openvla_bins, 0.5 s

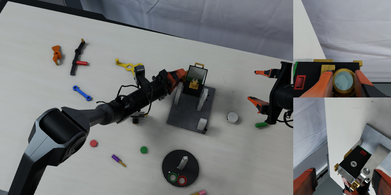R 307 -31 780, -43 -31 85, -14 95 27, 70. L 106 -69 889, 84 -48 24, 1 -42 -91, 26. Camera 895, 0 -42 -91

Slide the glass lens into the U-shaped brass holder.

128 128 128 128 128 128 175 128 131 135 128 128 128 0
